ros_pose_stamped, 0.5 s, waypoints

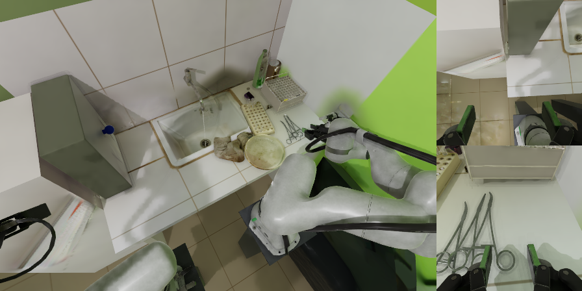R 270 -701 27, 82 -3 -57, -4 -100 0, 52. L 203 360 487, 50 0 -86, 0 -100 0, 91. Camera -81 39 961, 45 -25 -86, -48 -88 0
right_pose: {position: {x: 0.2702, y: -0.7011, z: 0.0268}, orientation: {x: 0.886, y: -0.018, z: 0.464, w: 0.008}}
right_gripper: {position: 0.0515}
left_pose: {position: {x: 0.2029, y: 0.3599, z: 0.4868}, orientation: {x: 0.965, y: -0.002, z: 0.261, w: 0.000}}
left_gripper: {position: 0.0907}

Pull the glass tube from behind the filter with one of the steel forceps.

right_pose: {position: {x: 0.2712, y: -0.7033, z: 0.0163}, orientation: {x: 0.887, y: -0.018, z: 0.461, w: 0.010}}
left_gripper: {position: 0.0908}
